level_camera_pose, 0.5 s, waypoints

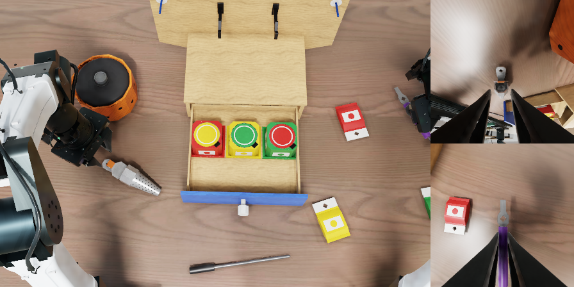R 392 860 394, -21 89 40, 93 5 37, 13. L -238 841 291, 23 96 -13, 49 0 87, 33. Camera 915, -2 94 35, 100 2 0
R598715348479589540593505537013 L441710323523596487549500587033

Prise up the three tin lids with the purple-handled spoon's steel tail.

R556691335490597522584497554000 L441710323523596487549500587034
